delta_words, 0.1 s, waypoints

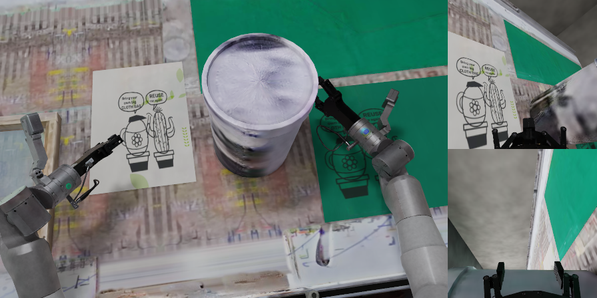R 246 920 602, -61 4 79, 2 100 -3, 70. L -257 872 436, 48 37 79, 71 -69 -11, 0. Camera 1071, 0 90 43, 100 0 0

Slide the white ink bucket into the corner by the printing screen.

R right 0 L right 45 down 11 away 39 tipnear 1 ccw 2 tipright 13
